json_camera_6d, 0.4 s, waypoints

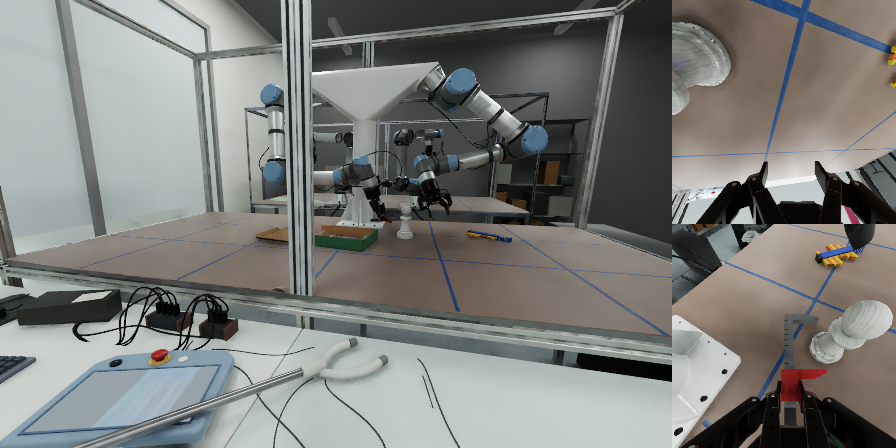R 230 -32 1449, 36 89 28, 27 19 -94, 26. L 452 -39 1253, 11 86 -50, 99 -15 -4, 75. Camera 341, 0 -98 -20
{"right": {"position": [0.230, -0.032, 1.449], "rotation": [0.893, -0.417, 0.170, 0.268, 0.189, -0.945], "gripper": 0.026}, "left": {"position": [0.452, -0.039, 1.253], "rotation": [0.108, 0.489, 0.865, 0.988, -0.149, -0.040], "gripper": 0.075}}

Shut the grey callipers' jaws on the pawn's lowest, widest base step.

{"right": {"position": [0.246, -0.035, 1.446], "rotation": [0.894, -0.418, 0.160, 0.258, 0.189, -0.948], "gripper": 0.000}, "left": {"position": [0.452, -0.039, 1.253], "rotation": [0.103, 0.489, 0.866, 0.988, -0.148, -0.035], "gripper": 0.075}}
